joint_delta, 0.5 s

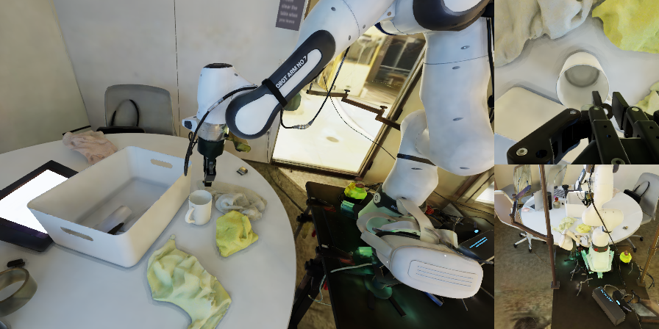R joints -1 23 6 -118 -4 144 -14, 601 49 192, 3 -1 -100, -37 93 -2, 17. Camera 454 548 594, 5 -85 -53, -98 -15 14

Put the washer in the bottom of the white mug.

R491567496563511502509483
